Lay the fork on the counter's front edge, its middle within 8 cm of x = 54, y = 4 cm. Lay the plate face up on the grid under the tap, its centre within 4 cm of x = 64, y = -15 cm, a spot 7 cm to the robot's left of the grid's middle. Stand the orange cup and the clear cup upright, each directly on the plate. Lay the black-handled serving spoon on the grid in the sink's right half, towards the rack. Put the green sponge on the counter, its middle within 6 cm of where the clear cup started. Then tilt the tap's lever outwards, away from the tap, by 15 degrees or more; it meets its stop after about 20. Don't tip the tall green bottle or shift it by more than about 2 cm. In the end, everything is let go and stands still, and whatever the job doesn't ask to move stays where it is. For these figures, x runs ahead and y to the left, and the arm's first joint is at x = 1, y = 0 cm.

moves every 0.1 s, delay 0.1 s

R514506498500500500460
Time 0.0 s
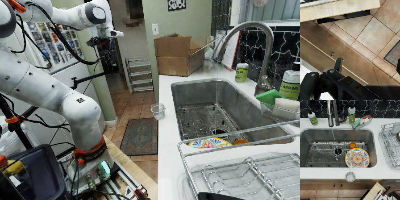C526 R440550455497599487448510585089e392485356

R527511495501501500460
R541516493501501500461
R537514494501501500471
R539515494501501500481
R541516495501500499490
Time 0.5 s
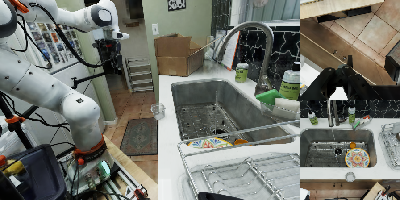C526 R449554453496599487449509586052e393484357

R546517493501500499500
R537514494
R538515494501500499500
R540515494502500499500
R545517493502501498500
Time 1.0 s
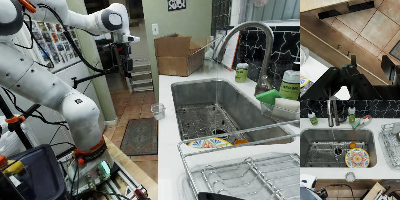C526 R462560451496599488451508587047e396482361

R537514494
R538514494
R541515494
R546517493501500499500
R538514494
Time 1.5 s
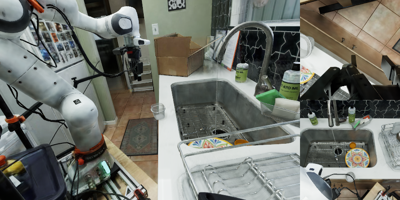C526 R476565449497599490452507588047e401481365

R539515494
R541515494501500499500
R547515494
R539511495501500499500
R541512495501501499500
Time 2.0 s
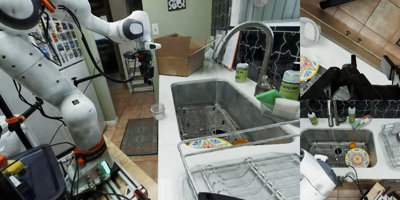C526 R489572446497600491454506588047e407479370

R544512496
R549514495
R540511496
R542512496501500500500
R545513496
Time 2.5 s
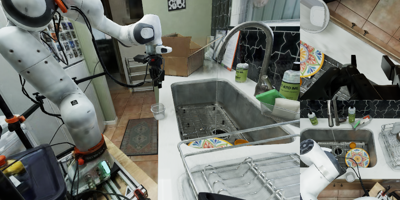C526 R502577443498600493455505589047e415478375

R550514494501501499500
R542511495
R543513495
R544515496501500499500
R549517495
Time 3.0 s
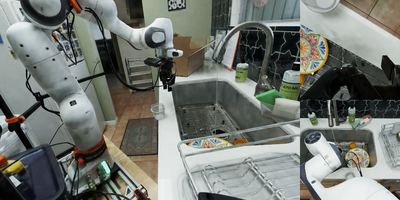C526 R515583441497600494457504590047e424478380

R541514495
R541517495500500499500
R542520495501501498500
R545524495
R538519495
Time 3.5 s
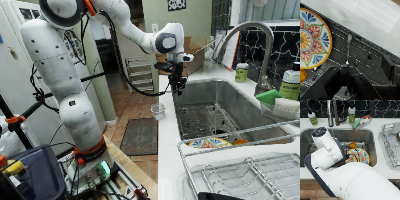C526 R528590439498600496459503591047e434479384

R535524496
R534529497501500499500
R535535496501501499500
R529528496
R523532498
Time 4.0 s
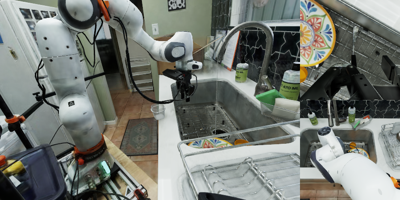C526 R538601437498600497460502592047e444482389

R518536500502501499500
R515541501
R512533500
R509536500502501499500
R507538500503501499500
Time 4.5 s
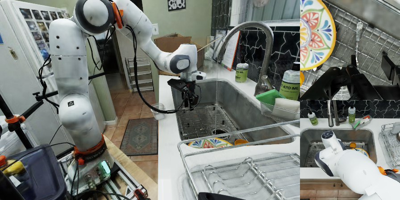C526 R542614437499600497461502592047e453487393

R506540500503502499500
R505534499502502499500
R511528499
R516520500
R520515501
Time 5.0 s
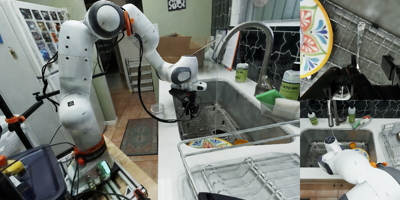C526 R543628437499600498462502593047e460491396

R522511502
R521509502
R519508502
R517508501
R516507501
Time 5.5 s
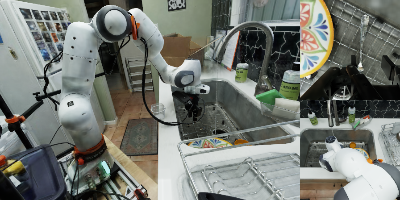C526 R548632437499600498463502593047e464495398

R516507501
R516506501
R514504501
R511502501
R509501501
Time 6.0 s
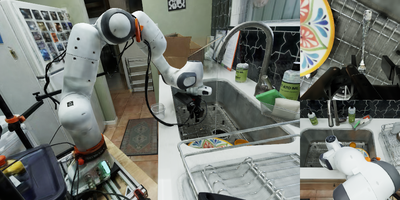C526 R550635437499600498463502593047e467497399

R508500501
R508499501
R507499501
R507499501
R507499500
R507499500
R507499501
R507499500
R507499500
R507500500
R507500500
R507500500
R507499500
R507499501
R506499500
R505500501
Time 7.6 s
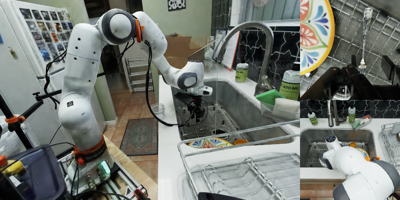C526 R551635437499600498463501593047e467497399

R504500501
R504500501
R504500501
R504500501
R504500501
R504500500
R503500500
R502500500
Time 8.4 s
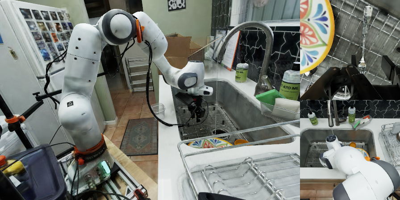C526 R552635438500600499463501593047e468497399

hold
hold
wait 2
R506513503500501502500
R512526506499502504500
R515532507499502505500
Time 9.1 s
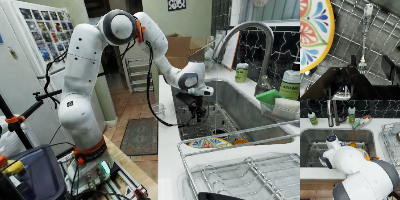C526 R553636438499600499464500593047e469499400

R518539509498502506500
R520539510498502506500
R520535511498501506500
R515524509499501505500
R514519508499501504500
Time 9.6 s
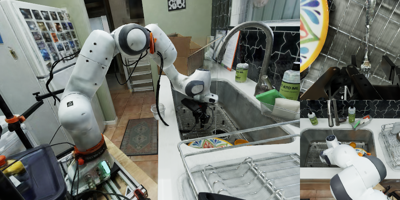C526 R559649441495600498465500594047e478510404

R512514507499501503500
R511511506
R509510506
R508508505
R506507504
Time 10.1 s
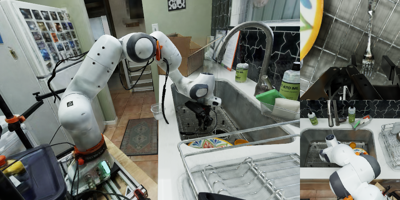C526 R564655443494600498465500594047e483517406

R505506503
R505506503
R504506503
R503504502
R500502502
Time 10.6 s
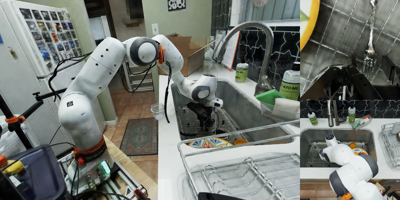C526 R567658444494600497465500594047e485521407

hold
R498498501
R497498501
R497498501
R496498500
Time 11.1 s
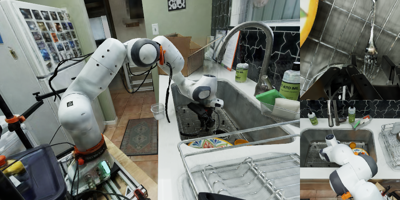C526 R568658444494600497465500594047e485522407

R496498500
R496498500
R496498500
R496498500
R497498501
R498499501
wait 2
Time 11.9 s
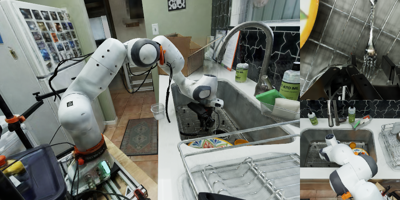C526 R567658444492600497465500594047e485522407

hold
R499500501500501500460
R500499501500501500460
R500499500500501500460
R500499500500501500467
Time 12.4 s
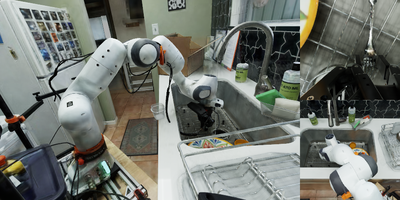C526 R567658444492600497465500594029e485522407

R499500499500501500476
R499500500500500500481
R499500500500500500481
R499500500500500500481
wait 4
R494499497
R488498495
R488475495
R488452495
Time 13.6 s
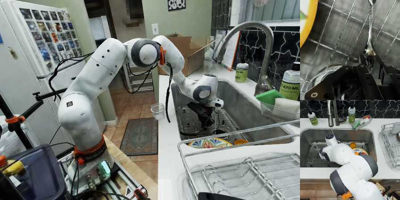C526 R567658444492600498466500594020e485521406

R490453496
R490461495
R489477494
R489490494
R490496494
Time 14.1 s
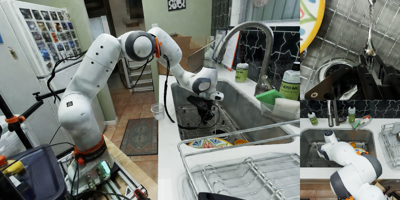C526 R566647444492600498466499594020e482515405

R492496495
R494495496
R495494497
R495494497
R495494497
R495494497
R496494497
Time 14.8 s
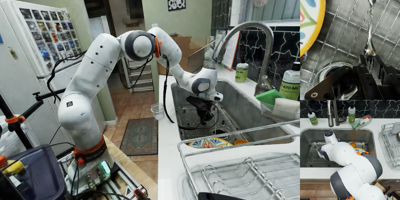C526 R565647444491600498466499594020e481514405

R497494497
R499496498
R500498499
hold
hold
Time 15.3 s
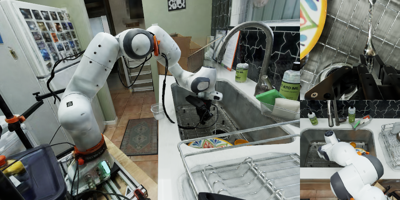C526 R564646443491600498466499594020e480513404

hold
R501495513
R501489527
R502484540
R503486536
R503485537
R504486537
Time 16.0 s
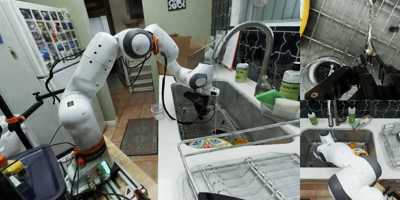C526 R563642453492600499465498594020e479513407

R505485541
R506490533
R507480536497497501490
R508470538497493501490
R509452530498487500490
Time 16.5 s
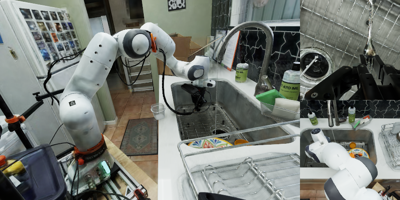C526 R562633466492600499464498593020e477512410

R509439520498482500490
R507430508498477500490
R505424500498475500490
R497426500498474500490
R489430501499473501490
